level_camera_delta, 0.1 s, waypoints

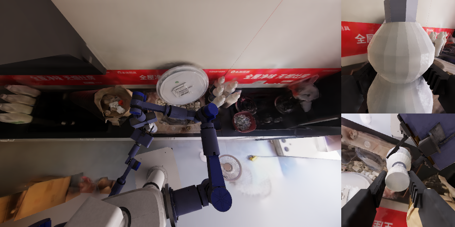R -160 763 160, 1 100 1, -94 1 -33, 27. L -162 845 160, 48 5 88, 88 0 -48, 51. Base. Head -28 47. Camera 1050, 0 96 29, 100 0 0

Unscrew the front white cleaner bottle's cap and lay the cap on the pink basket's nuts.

R499479500500500500473 L500502499500500500463 B500500500 E501500
